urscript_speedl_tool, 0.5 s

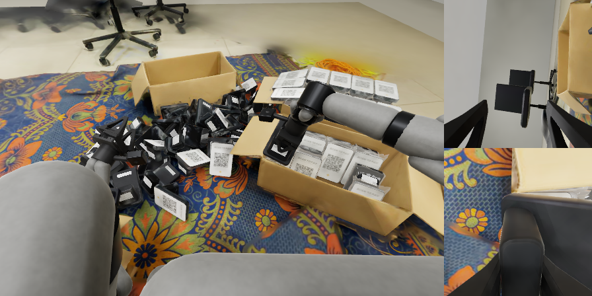R 205 506 497, -13 98 16, 50 -7 86, 32. L -275 434 505, 34 -20 92, 7 98 18, 56. Base. Camera 779, 1 72 69, 100 -2 0

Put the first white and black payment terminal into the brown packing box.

speedl(in_tool([-0.081, 0.066, 0.042, -0.08, -0.22, -0.12]), a=5) # right
rq_move(255) # right
speedl(in_tool([0.000, 0.000, 0.000, 0.00, 0.00, 0.00]), a=5) # left
rq_move(96) # left
set_base([0.000, 0.000, 0.000])
